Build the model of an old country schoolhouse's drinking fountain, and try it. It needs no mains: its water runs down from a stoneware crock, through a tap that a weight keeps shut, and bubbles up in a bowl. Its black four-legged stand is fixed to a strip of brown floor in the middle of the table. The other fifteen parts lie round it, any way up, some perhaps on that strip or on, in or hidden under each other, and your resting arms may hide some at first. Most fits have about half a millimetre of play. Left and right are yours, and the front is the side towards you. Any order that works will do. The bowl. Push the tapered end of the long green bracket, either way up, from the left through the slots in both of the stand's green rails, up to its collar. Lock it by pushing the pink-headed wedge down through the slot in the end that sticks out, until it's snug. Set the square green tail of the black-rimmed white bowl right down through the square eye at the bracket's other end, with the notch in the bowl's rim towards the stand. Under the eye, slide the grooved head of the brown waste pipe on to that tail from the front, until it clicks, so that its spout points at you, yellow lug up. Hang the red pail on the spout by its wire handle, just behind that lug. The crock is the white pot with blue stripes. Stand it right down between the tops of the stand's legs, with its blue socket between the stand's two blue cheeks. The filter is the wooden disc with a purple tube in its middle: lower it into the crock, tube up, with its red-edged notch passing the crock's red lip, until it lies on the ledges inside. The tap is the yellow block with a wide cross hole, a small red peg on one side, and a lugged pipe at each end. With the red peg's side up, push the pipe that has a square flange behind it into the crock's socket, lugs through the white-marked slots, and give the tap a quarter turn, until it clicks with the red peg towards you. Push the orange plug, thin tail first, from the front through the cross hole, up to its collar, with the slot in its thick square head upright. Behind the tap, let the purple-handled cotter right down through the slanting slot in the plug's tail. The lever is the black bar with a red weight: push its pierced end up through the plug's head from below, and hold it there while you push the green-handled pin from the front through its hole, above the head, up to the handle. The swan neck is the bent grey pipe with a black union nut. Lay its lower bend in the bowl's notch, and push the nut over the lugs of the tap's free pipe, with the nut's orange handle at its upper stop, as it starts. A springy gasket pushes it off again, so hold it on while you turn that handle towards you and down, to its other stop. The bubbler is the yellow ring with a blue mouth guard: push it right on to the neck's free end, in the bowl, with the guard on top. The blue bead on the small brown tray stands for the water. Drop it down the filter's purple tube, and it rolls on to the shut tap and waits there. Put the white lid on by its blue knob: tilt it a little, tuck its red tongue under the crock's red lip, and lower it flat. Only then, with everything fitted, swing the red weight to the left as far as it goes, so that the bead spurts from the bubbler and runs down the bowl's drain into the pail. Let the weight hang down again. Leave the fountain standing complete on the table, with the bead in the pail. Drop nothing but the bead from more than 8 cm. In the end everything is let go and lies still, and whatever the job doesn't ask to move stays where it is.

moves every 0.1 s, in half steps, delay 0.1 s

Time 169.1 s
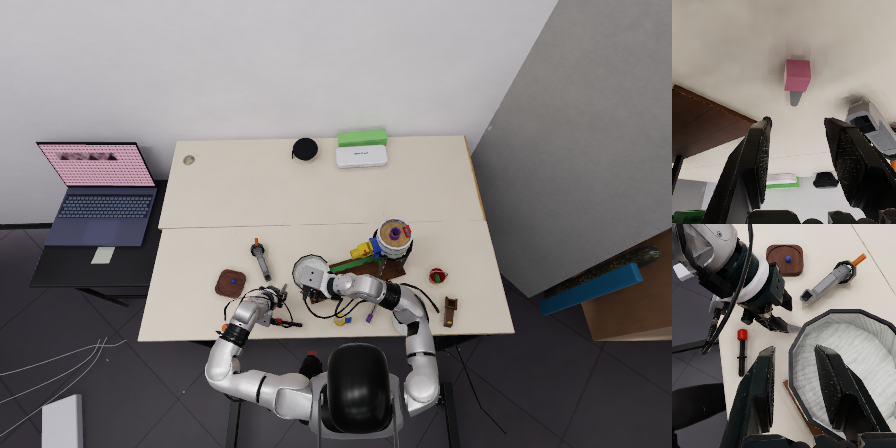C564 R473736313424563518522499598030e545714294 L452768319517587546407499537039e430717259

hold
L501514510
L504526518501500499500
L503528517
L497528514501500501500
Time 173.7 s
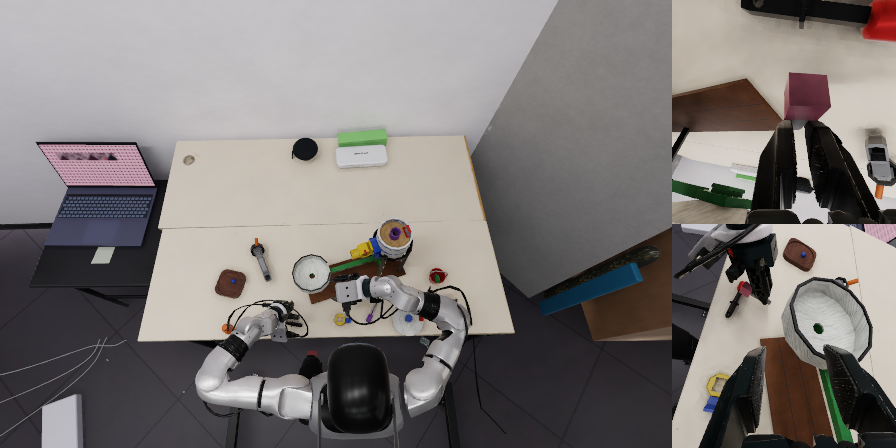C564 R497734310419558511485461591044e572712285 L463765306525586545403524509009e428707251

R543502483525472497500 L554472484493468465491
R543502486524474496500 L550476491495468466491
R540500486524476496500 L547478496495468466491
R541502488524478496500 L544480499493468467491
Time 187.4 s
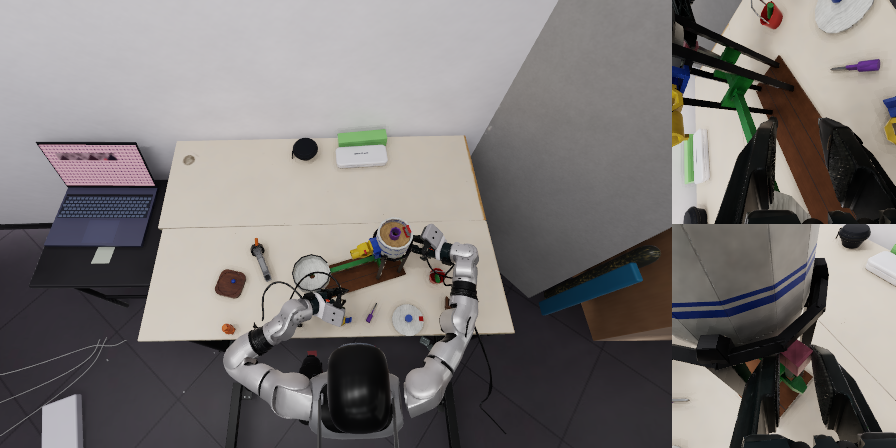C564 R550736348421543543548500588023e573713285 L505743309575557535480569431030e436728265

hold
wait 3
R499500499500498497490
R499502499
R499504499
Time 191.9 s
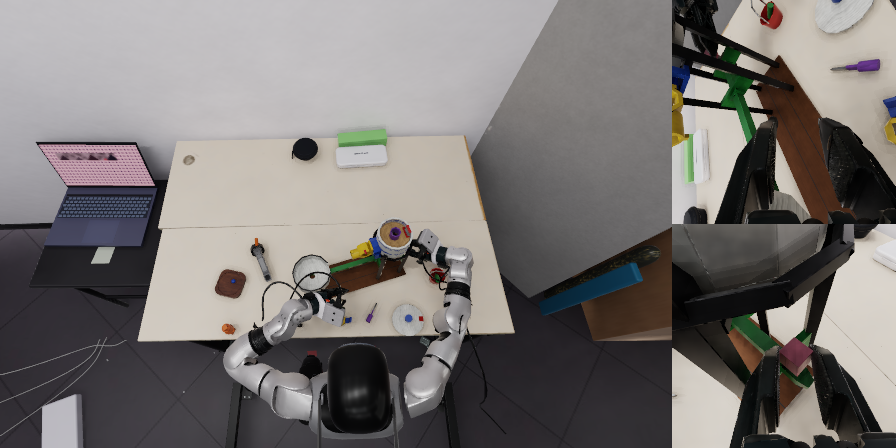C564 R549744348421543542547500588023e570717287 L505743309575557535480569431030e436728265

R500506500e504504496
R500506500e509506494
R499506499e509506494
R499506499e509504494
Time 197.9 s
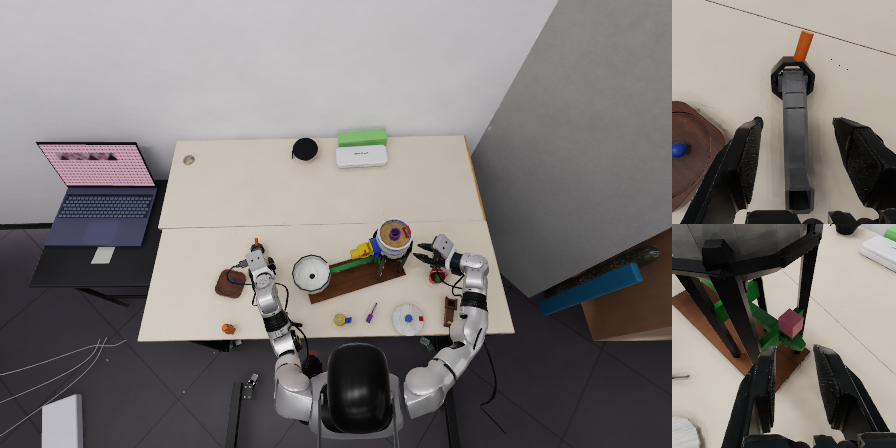C564 R558741343423544546551500586028e580717279 L435764343469564571592500540051e462744275

L507504501
Re500490503 L510498504
Re500490503 L510492507
L510490507
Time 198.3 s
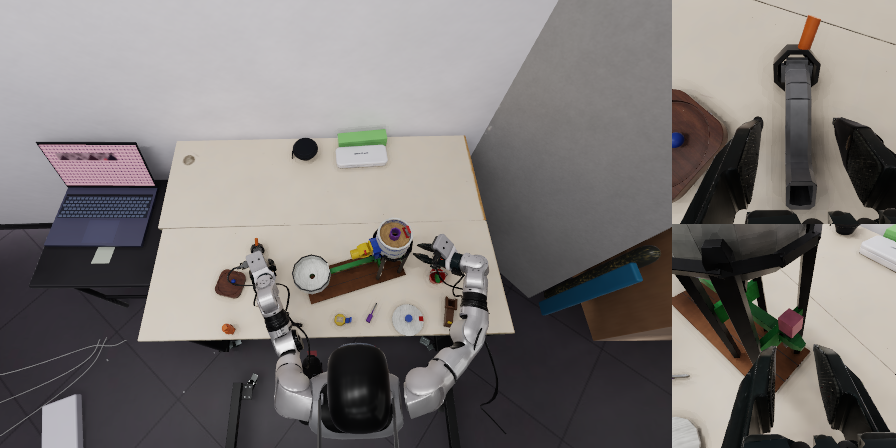C564 R558741343423544546551500586028e580717279 L435766342469566569591500542051e463744275

L508490509
L508490509
L508488509
L508490509
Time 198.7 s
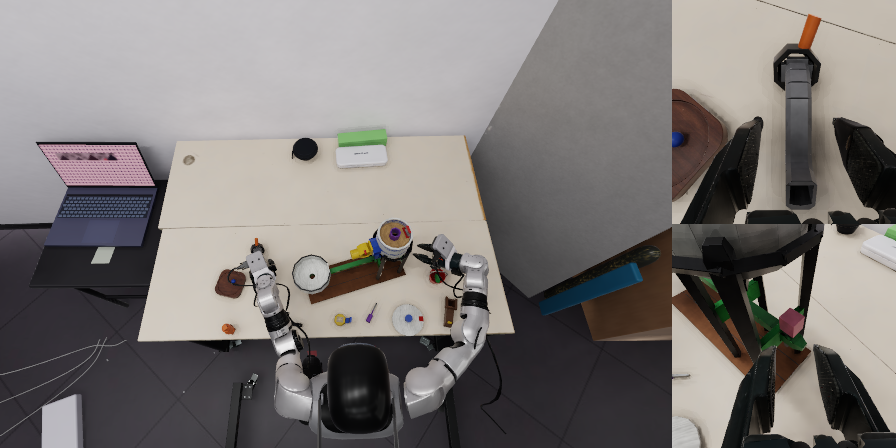C564 R558741343423544546551500586028e580716279 L435766342468565569591500542051e463744275

L507490507
L504492504
L503496503
hold
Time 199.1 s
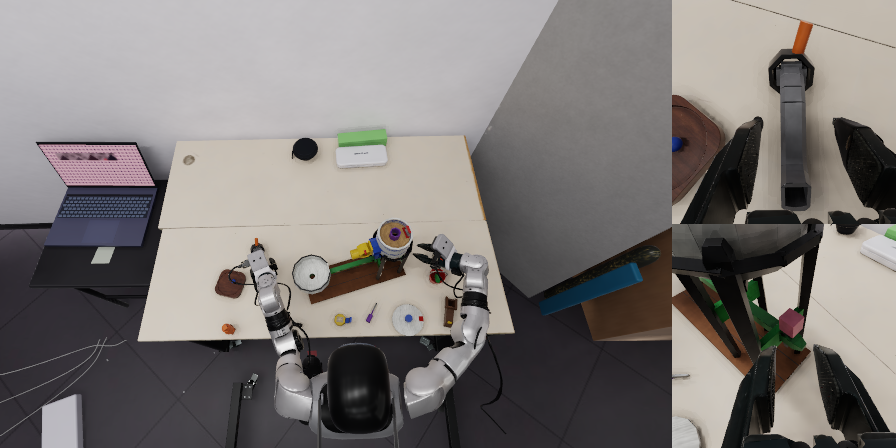C564 R558741343423544546551500586028e580716279 L435765343468564570591501541051e463744275

hold
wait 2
L490510513499498499500
L484518524
L484520521
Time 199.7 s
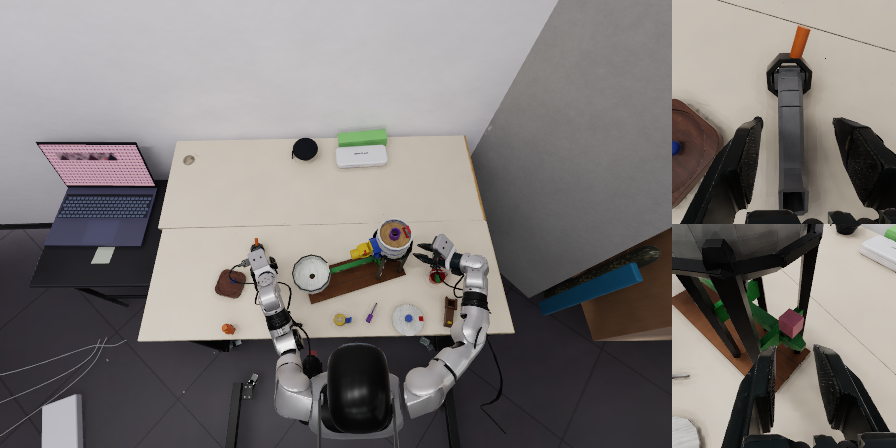C564 R558741343423544546551500586028e580716279 L435766345468564570591501540051e463743276

L483520514500498500500
L486516514
L484514515
L487512513
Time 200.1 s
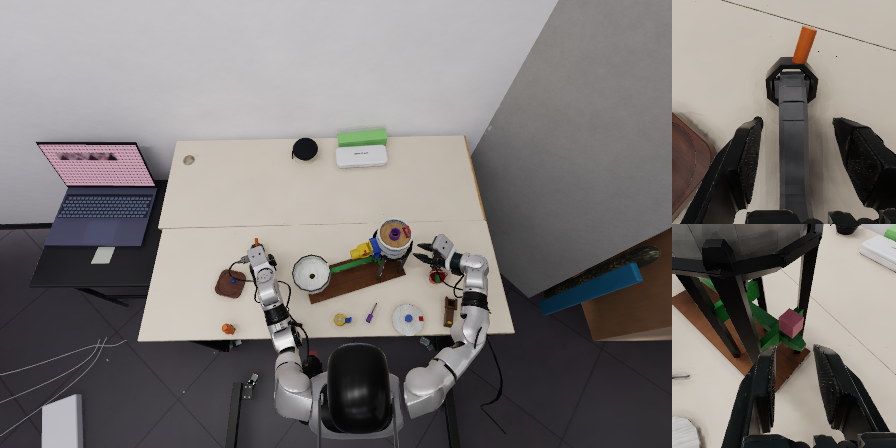C564 R558741343423544546551500586028e580716279 L433769348468564570591502541051e462742277

L487512510
L490512510
L489512511
L490510510
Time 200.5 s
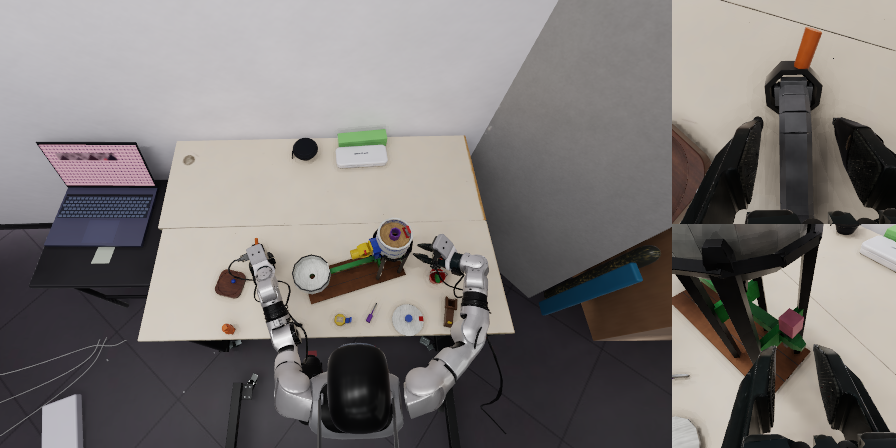C564 R558741343423544546551500586028e580716279 L432771350468564570591502541051e461740278

L490506504
L494502500
L494500500501498499460
L494500500501498499460
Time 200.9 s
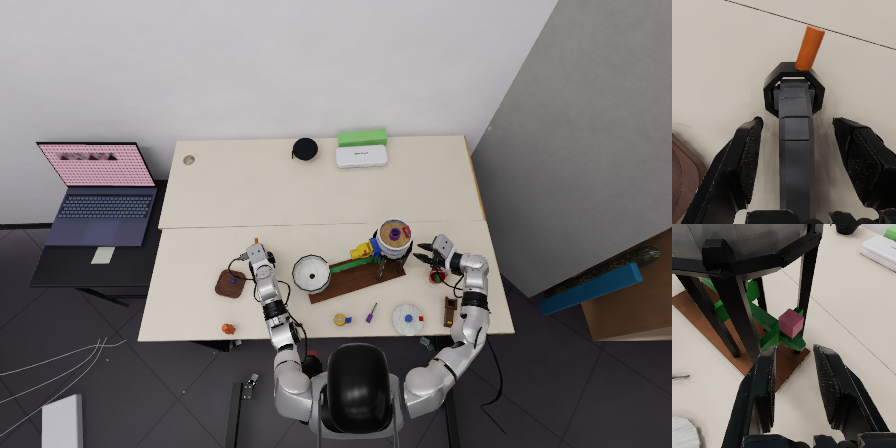C564 R558741343423544546551500586028e580716279 L432772351468564570591502541038e461739279

L494500500501498499472
L497500500501498499489
L499500499500498500489
L499500499500500500489
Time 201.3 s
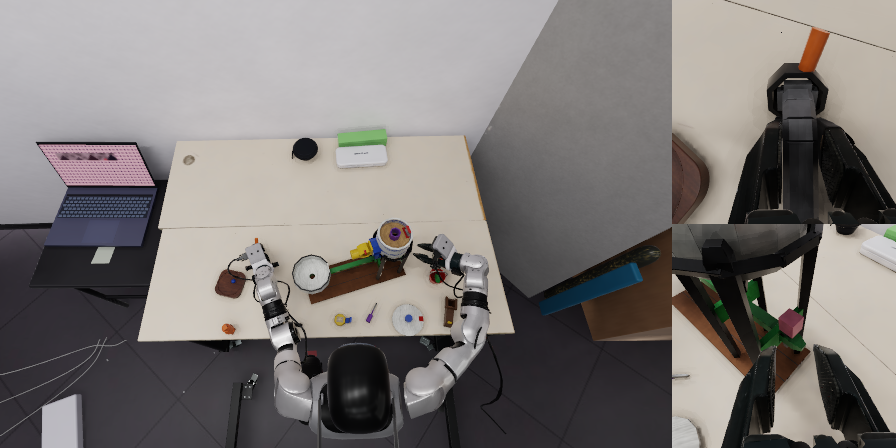C564 R558741343423544546551500586028e580716279 L431772351468564570591501542022e461739279

hold
hold
R504482493501498499511 L499480499
R510462485503496497511 L499458499
R506426475506490492507 L504438501503502497490
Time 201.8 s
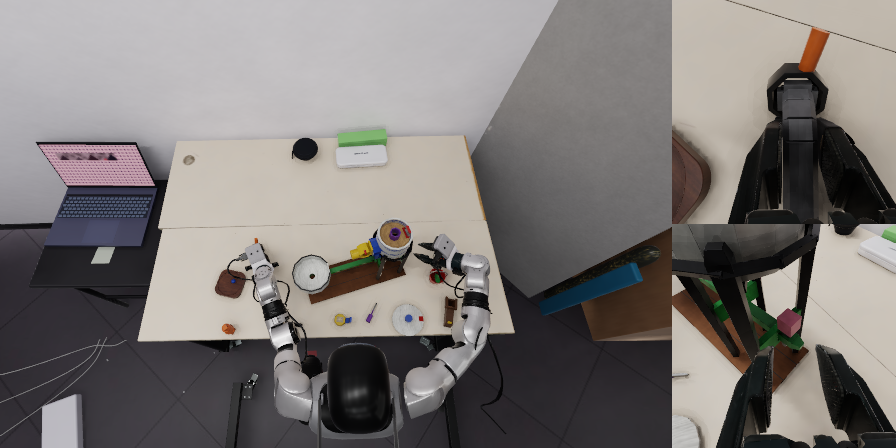C564 R561736342424545547551497586038e581712277 L431768350468564569591501542022e461738280

R493404470507484487500 L508430506509506494490
R478390466509480480500 L523420509516516490490
R469398463507478476500 L535412513521524490490
R458414460505478476500 L552406516524534490490
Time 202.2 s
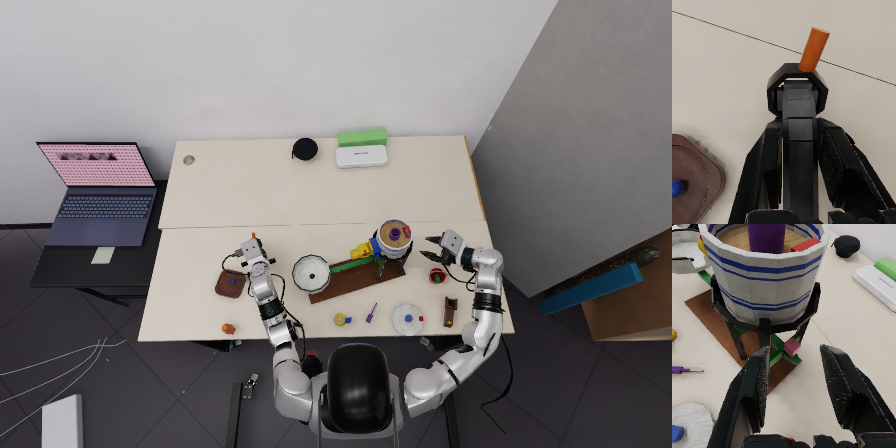C564 R558717338424548543542486590038e583704275 L432757351474560575593495536022e459736280

R454430461502478476500 L562406518524540490490
R452462468499480482500 L563412513523540492490
R452486480497482486500 L564420511520540492490
R463504488496488490500 L549442508514530494490
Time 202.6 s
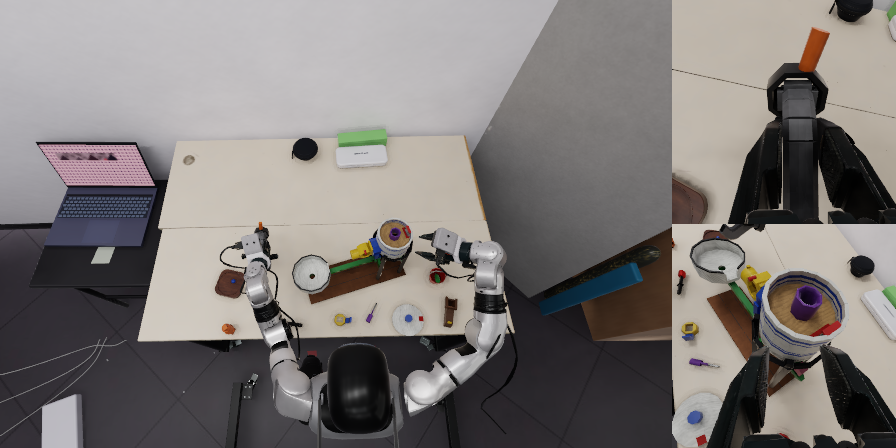C564 R550707332424555535529480594038e582698275 L441742354494550586598487514022e456734281

R459502490497488491500 L547444505514530494490
R456498490499486493500 L552440502517532495490
R462500493500488494500 L542446500514526494490
R463504497500488494500 L545444498517528495490
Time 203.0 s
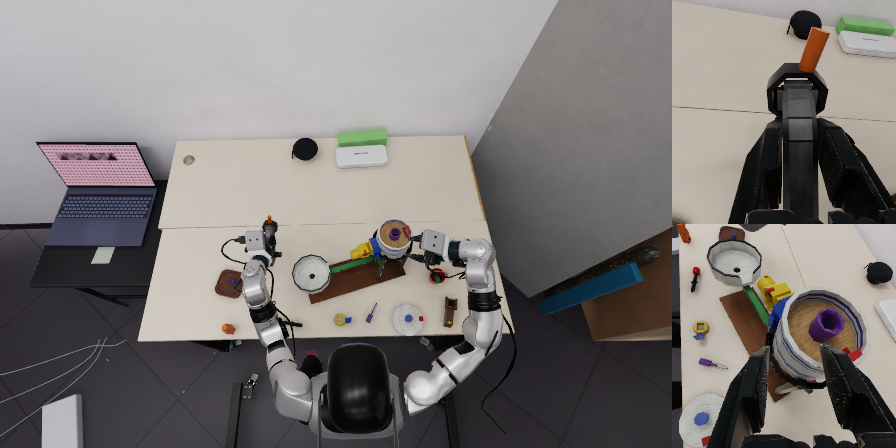C564 R543705330423558529520479596038e580697276 L448732354509543590599485497022e453731281

R460506497501490496500 L551440495517534495490
R469506500501492496500e491490506 L540452498514526494490
R466506500501492496500e493488504 L544450493516530496490
R458506497500488497500 L550446491517534495490e479484493
